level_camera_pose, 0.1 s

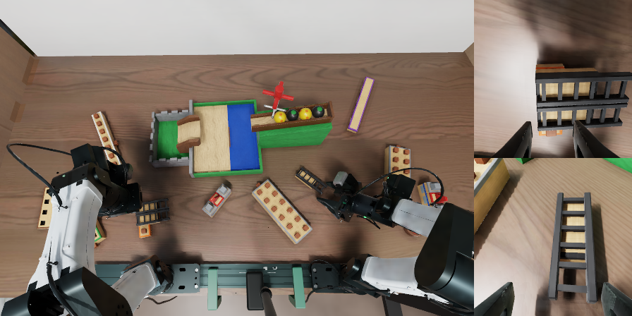R 249 775 173, -70 55 45, 58 8 81, 57. L -295 709 125, 1 100 1, 98 -1 20, 29. Camera 806, -2 94 34, 100 2 0
R562694293430555545558508581057 L426677281501600501598499520029

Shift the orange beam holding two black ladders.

R564688296428550548556501583058 L426678282500600500598500520028
